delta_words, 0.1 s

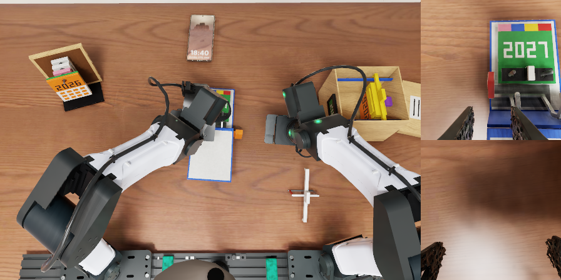R 199 818 319, 1 92 39, 100 2 -7, 93. L -39 801 340, 2 84 55, 100 3 -8, 30. Camera 883, 0 94 34, 100 0 0

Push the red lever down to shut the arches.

R right 0 close 1 L up 10 away 8 tipaway 1 tipright 1 open 1
